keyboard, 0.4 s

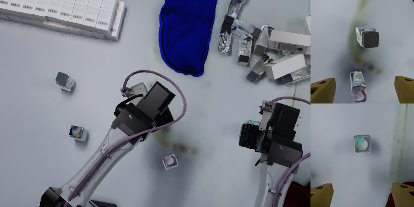R 291 1071 104, 8 97 23, 98 -4 -19, 66. L -10 1067 151, 14 98 16, 90 -19 39, 65. Camera 1259, 0 98 18, 100 0 0

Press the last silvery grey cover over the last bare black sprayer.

-
